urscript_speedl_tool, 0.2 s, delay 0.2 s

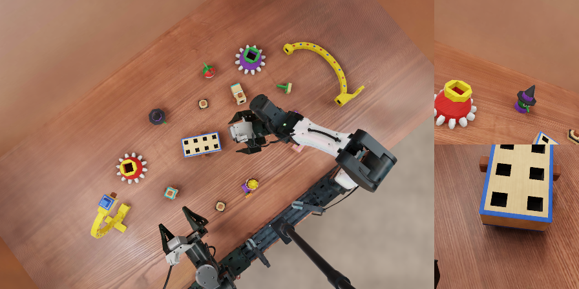R 59 1198 137, -70 69 -17, -27 -3 96, 91. L -125 1066 -114, -59 4 81, 74 -38 56, 91. Camera 1273, 0 100 9, 100 0 0

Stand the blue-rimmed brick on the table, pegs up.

speedl(in_tool([0.028, 0.010, 0.056, -0.02, 0.03, 0.01]), a=5) # right
rq_move(0) # right
speedl(in_tool([0.000, 0.000, 0.000, 0.00, 0.00, 0.00]), a=5) # left
rq_move(0) # left
